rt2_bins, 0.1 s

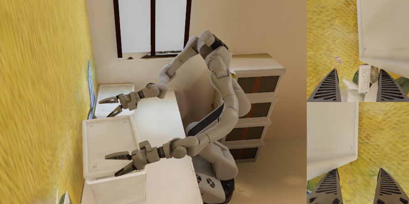R 696 172 375, 94 18 -27, 27 5 96, 118. L 634 647 376, 96 0 -28, -28 1 -96, 119. Camera 524 1571 1377, -8 -82 -56, -99 10 0

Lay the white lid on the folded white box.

0 128 120 128 128 128 128 3 127 121 128 128 128 129 5
